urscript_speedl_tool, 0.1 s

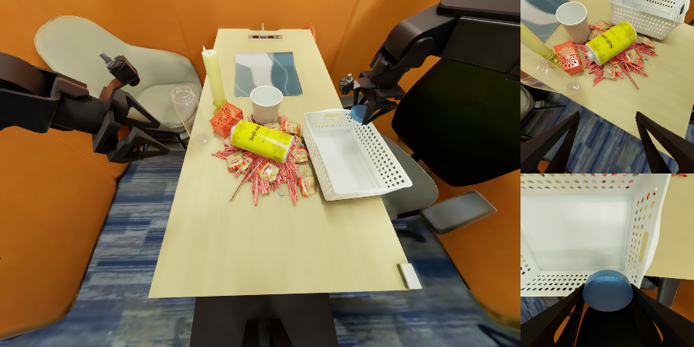R 294 313 386, 1 100 0, -13 0 99, 61. L -207 257 238, 54 79 30, 49 -1 -87, 81. Base. Camera 443, 1 86 51, 100 -1 0

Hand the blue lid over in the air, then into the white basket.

speedl(in_tool([0.003, -0.009, 0.104, 0.00, 0.00, 0.00]), a=5) # right
rq_move(125) # right
speedl(in_tool([0.000, 0.000, 0.000, 0.00, 0.00, 0.00]), a=5) # left
rq_move(47) # left
set_base([0.000, 0.000, 0.00])
